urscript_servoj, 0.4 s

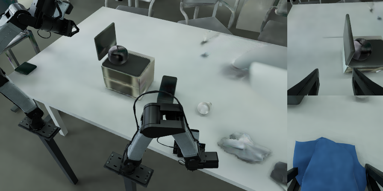R joints -67 106 41 -17 -55 -80, 232 -459 13, 78 24 -57, 29 -96 0, 92. L joints -28 78 110 -70 -22 -16, 314 169 426, 82 0 -57, -1 -100 -1, 49. Camera -319 -480 906, 61 29 -74, 42 -91 0
servoj([-1.1777, 1.8575, 0.7111, -0.2901, -0.9522, -1.4043]) # right
rq_move(16) # right
servoj([-0.4801, 1.3575, 1.9239, -1.2271, -0.3855, -0.2711]) # left
rq_move(128) # left

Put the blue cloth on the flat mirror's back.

servoj([-1.1766, 1.8577, 0.7088, -0.2849, -0.9544, -1.4009]) # right
rq_move(38) # right
servoj([-0.4708, 1.3401, 1.9082, -1.2271, -0.3608, -0.2744]) # left
rq_move(126) # left
